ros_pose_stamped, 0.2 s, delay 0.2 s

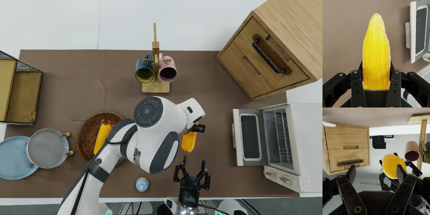R 364 -129 176, 95 -25 -17, 26 97 2, 75. L 492 -122 181, -9 -47 -88, -22 -85 48, 46. Camera 486 14 758, 16 -1 -99, -1 -100 1
right_pose: {position: {x: 0.3636, y: -0.1291, z: 0.1759}, orientation: {x: 0.106, y: 0.757, z: -0.076, w: 0.640}}
right_gripper: {position: 0.0750}
left_pose: {position: {x: 0.4923, y: -0.1222, z: 0.1808}, orientation: {x: 0.962, y: -0.117, z: -0.018, w: 0.247}}
left_gripper: {position: 0.0461}

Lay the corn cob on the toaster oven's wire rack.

right_pose: {position: {x: 0.3552, y: -0.1250, z: 0.1841}, orientation: {x: 0.064, y: 0.753, z: -0.055, w: 0.653}}
right_gripper: {position: 0.0753}
left_pose: {position: {x: 0.4995, y: -0.1486, z: 0.1757}, orientation: {x: 0.963, y: -0.081, z: -0.025, w: 0.255}}
left_gripper: {position: 0.0057}
